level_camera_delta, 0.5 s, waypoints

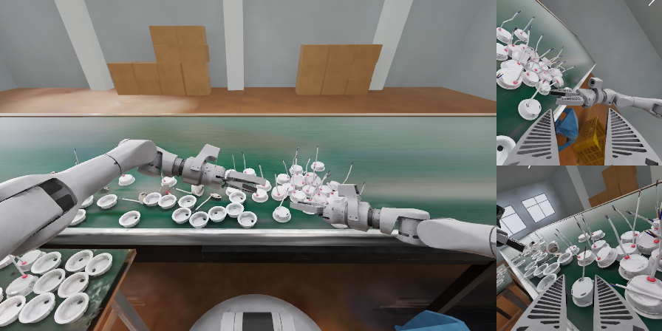R 184 535 555, -74 34 58, 67 44 59, 48. L 29 414 516, 96 28 -2, 22 -79 -58, 95. Base. Camera 617, 0 54 84, 100 0 0

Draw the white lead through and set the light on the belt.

R501498500500500500501 L500500500500500500502 B500500500
